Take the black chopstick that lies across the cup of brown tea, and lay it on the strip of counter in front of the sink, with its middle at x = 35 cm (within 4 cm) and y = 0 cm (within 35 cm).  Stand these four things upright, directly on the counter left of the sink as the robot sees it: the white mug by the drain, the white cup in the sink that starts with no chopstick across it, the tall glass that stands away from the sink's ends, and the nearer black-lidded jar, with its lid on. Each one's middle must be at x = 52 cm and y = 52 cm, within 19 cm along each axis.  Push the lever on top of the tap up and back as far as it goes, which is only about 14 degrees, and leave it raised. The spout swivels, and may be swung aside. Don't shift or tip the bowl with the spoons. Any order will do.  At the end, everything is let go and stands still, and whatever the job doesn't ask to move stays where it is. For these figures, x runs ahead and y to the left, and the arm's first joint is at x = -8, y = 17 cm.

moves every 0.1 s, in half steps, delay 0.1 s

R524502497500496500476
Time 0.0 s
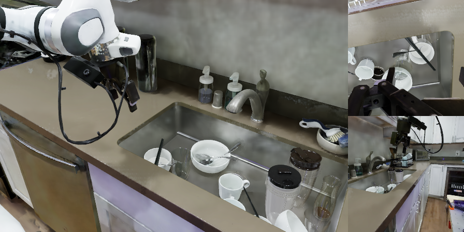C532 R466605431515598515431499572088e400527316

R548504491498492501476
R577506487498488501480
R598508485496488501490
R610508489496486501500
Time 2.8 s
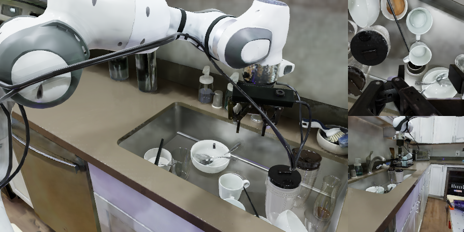C532 R557616413502600503403501523064e450538355

R607526496498484506500
R607532498498484506500
R604536500499484504500
R600546501499482504500
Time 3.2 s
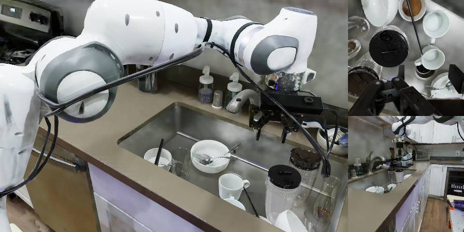C532 R571620411500600501401500517064e461548359

R591550502499482504500
R569538506501484504500
R553538510501488504500
R538534511503492503500
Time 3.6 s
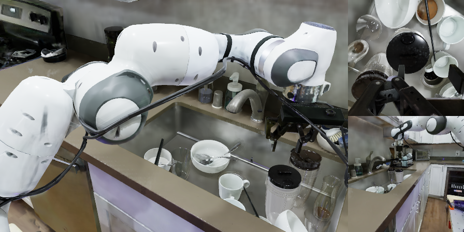C532 R582628409498600498401499510064e472559362

R532532512504494501500
R524528509504496501500
R521516508506496502500
R516512509506496500500
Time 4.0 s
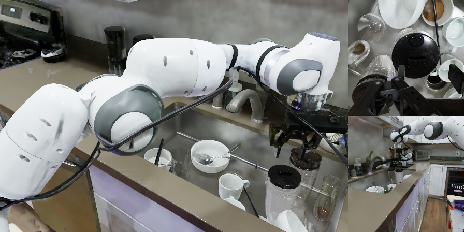C532 R585634409498600497400498509064e476566363

R514510508506496500500
R512512508506496500500
R512514510506498500500
R512518508506498500500
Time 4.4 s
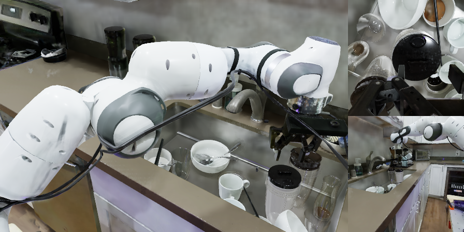C532 R585636409497600497400497508064e476567364

R512518508507498498500
R514514508507498498500
R512508510507498498500
R510502509507498498500
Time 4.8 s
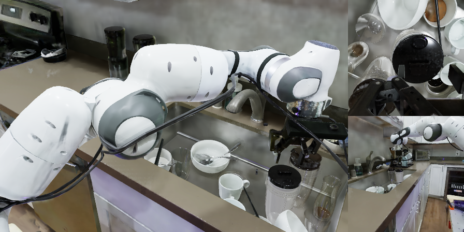C532 R585639409497600497400497508064e477568364

R510500509507498498500
R510500507507498498500
R508500507506498500500
R507500504506498500500
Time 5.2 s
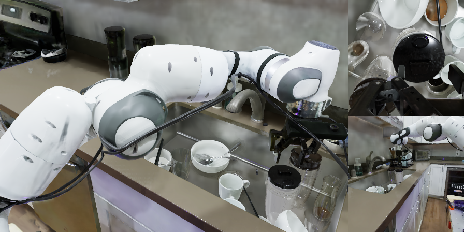C532 R586639410497600498400498508064e477568364

R505500504
R505500504
hold
hold
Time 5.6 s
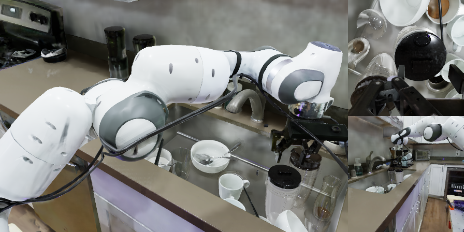C532 R586639410497600500400497507064e477568363

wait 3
R502514501
R502528501
R501540502
R499548502
R496546501
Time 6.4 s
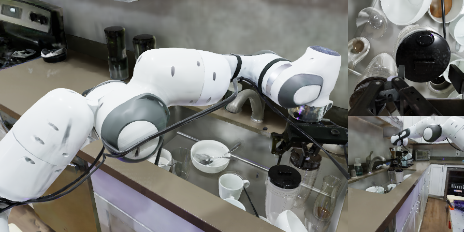C532 R587642411498600500400498507064e478569363

R494544500
R492534500
R492526498
R492518498
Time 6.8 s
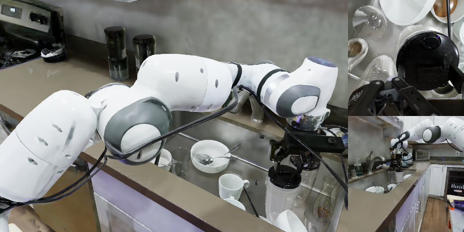C532 R588649411498600500400498507064e479571364

R492512498
R492508500
R492508500
R492506500500500500460
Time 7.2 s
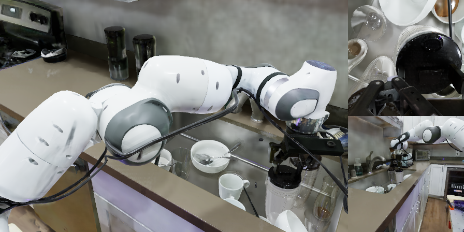C532 R588650411498600500400498507064e479571364

R492504498500500500460
R488504497499500502460
R485508495497500503460
R483512493497500503460
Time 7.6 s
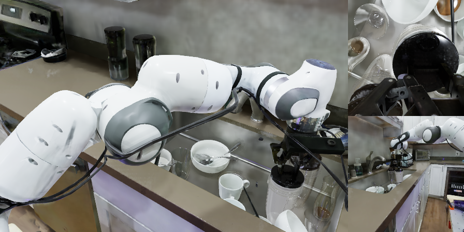C532 R589650411499600501400499507040e479571364

R483512493497500503461
R483512493497500503461
R483512493497500503461
R485512494
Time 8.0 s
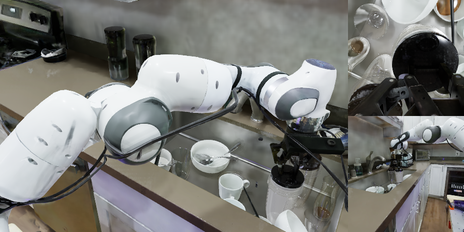C532 R588650411499600501400499507039e478571364

R485512494
R485512494
R485512494
R482488497
R480464498
R466422509
R456382516
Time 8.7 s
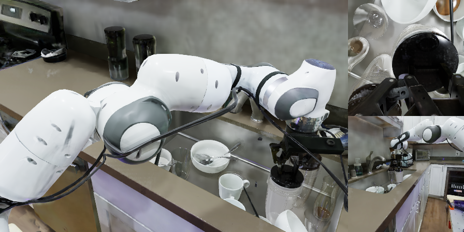C532 R588649412499600501400499507039e478570364

R454362520
R459358519
R467378511
R475400505
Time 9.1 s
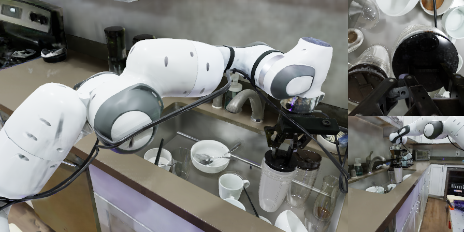C532 R582635416497600502400497505039e475565364

R488432498496504499490
R495452494494504498490
R500464492494506498490
R502468492494506498490
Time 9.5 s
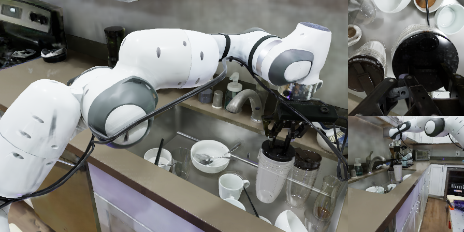C532 R579629417496600502400496505039e473562364

R502468492494506498490
R504468493495504496490
R506470495497504497490
R503480497
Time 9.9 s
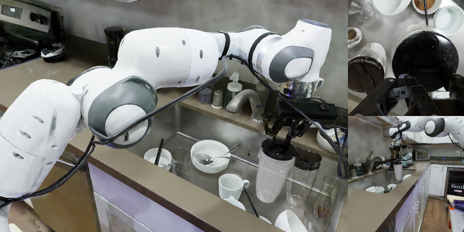C532 R579627416497600501400497506039e473562364

R501490498
hold
hold
hold
